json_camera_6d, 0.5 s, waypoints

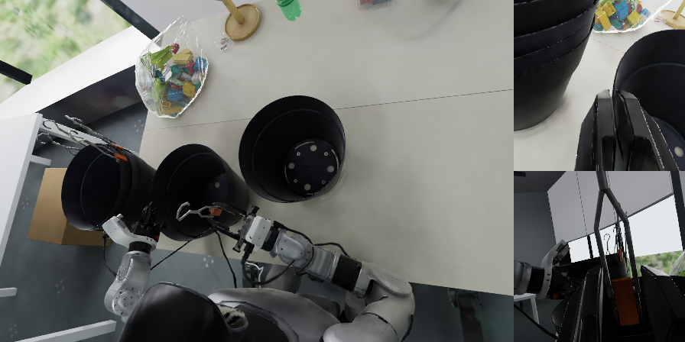R -85 84 591, -90 -43 2, 42 -88 22, 25. L -267 87 739, -2 -76 65, 76 -44 -49, 3. Camera 718, -44 -24 -87
{"right": {"position": [-0.085, 0.084, 0.591], "rotation": [0.079, -0.211, -0.974, 0.423, -0.878, 0.225], "gripper": 0.025}, "left": {"position": [-0.267, 0.087, 0.739], "rotation": [-0.654, -0.484, -0.582, 0.756, -0.439, -0.486], "gripper": 0.003}}

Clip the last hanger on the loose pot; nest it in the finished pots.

{"right": {"position": [-0.072, 0.089, 0.615], "rotation": [0.067, -0.207, -0.976, 0.426, -0.879, 0.216], "gripper": 0.000}, "left": {"position": [-0.267, 0.087, 0.739], "rotation": [-0.651, -0.494, -0.577, 0.759, -0.431, -0.487], "gripper": 0.000}}
